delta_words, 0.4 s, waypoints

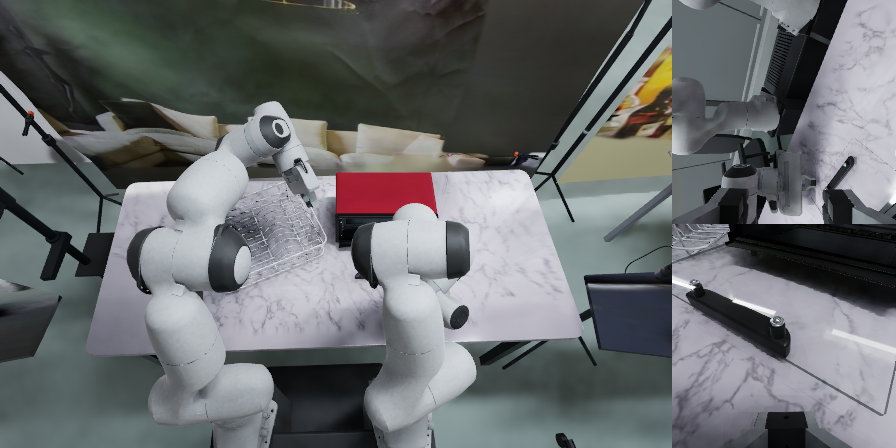R 217 1223 455, -38 75 55, 83 0 56, 0. L -71 905 591, 41 60 -68, -31 80 52, 40. Camera 1241, 0 87 50, 100 0 0

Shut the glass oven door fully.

R away 16 tipaway 0 L right 1 tipaway 0 close 1
